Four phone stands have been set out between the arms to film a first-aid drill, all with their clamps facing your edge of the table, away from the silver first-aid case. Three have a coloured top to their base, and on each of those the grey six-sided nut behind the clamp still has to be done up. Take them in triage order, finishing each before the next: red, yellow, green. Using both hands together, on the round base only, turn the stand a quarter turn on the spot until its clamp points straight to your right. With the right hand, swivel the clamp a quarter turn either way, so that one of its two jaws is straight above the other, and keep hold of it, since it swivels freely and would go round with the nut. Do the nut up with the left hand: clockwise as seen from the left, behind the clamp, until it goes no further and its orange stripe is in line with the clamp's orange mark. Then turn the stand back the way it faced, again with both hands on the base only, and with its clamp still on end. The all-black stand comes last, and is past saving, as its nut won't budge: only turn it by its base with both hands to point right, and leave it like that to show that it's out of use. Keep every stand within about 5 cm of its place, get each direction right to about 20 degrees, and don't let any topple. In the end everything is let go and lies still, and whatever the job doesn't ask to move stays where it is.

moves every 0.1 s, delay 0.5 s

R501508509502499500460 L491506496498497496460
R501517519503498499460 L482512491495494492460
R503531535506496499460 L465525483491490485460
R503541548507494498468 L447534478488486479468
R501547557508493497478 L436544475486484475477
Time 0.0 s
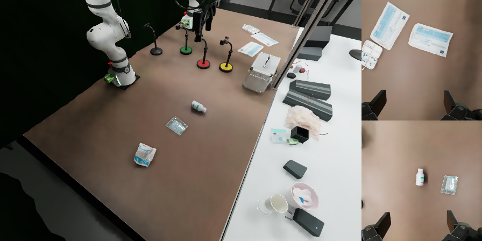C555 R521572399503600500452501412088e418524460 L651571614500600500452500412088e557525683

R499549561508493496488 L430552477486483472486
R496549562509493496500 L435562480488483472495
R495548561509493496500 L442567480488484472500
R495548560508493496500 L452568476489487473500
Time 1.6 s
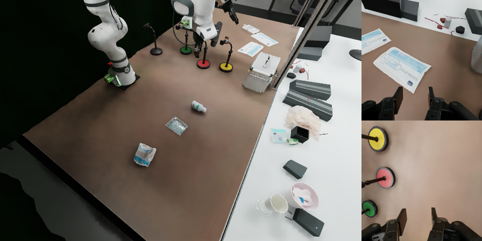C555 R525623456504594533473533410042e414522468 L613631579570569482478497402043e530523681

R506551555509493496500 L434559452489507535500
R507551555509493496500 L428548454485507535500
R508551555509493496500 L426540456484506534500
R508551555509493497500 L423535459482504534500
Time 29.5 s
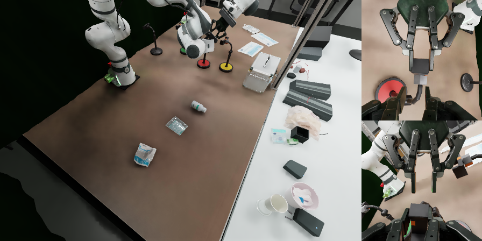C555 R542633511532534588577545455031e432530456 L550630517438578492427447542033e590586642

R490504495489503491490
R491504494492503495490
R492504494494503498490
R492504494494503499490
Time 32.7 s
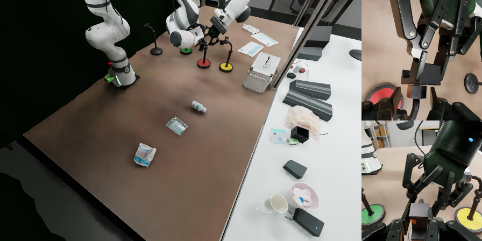C555 R538632511550542575583499445031e419523471 L539640516439579495428448545049e589589640

R501502500 L499498500
R501502500 L499498500
R501502500
R501502500
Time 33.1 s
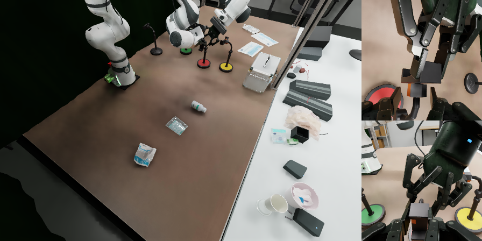C555 R538632511550542575583499445031e419523471 L540641517439579494428448545049e589589640

R501502500 L500500500500501501460
R501502500 L500500500500501501460
R501502500 L500500500500501500460
R501502500 L501500500500501500464
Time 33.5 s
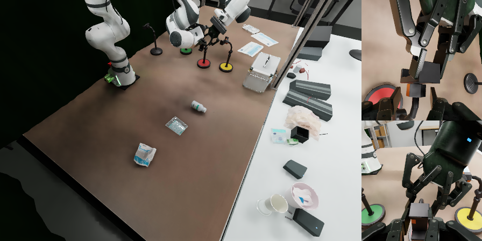C555 R538632511550542575583499445031e419523471 L539640517439579494428448545049e589589640

R501502500 L501500500500501500471
R501502500 L501500500500501500471
R501502500 L501500500500501500471
R501502500
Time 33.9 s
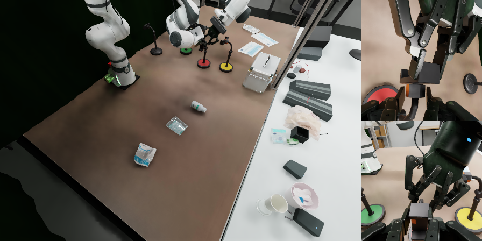C555 R538632511550542575583499445031e419523471 L539640517439579494428447545033e589590640

R501502500
R501502500
R501502500
R501502500
R501502500
R501502501 L501500500497500495490
R501502501 L501500500493500489490
R501502501 L501500500488500480490
R500502502 L501500501483500473490
R500502503 L501500502479499468490
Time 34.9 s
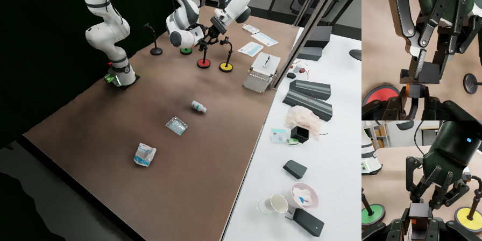C555 R538632511551542575583499445031e419523471 L539640517439579494428447545030e589590640

R499502504 L500500503478498466490
R499502505 L499500505477497465490
R499502506 L498499506477497466490e492432528
R500502507 L498499507477496466490e483428524
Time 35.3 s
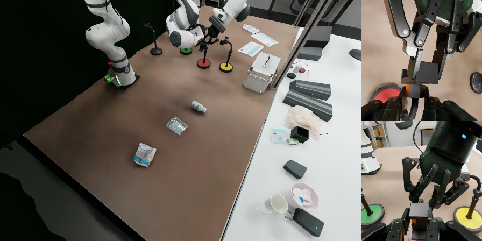C555 R538632510551543575583499444031e419523471 L540640516446584491425457549030e590588642

R500501507502498501490 L498498507477496467490
R501501507502498501490 L498498508476496467490
R501501507502498501490 L498498508476496468490
R502501507503498501490 L498498509476496469490
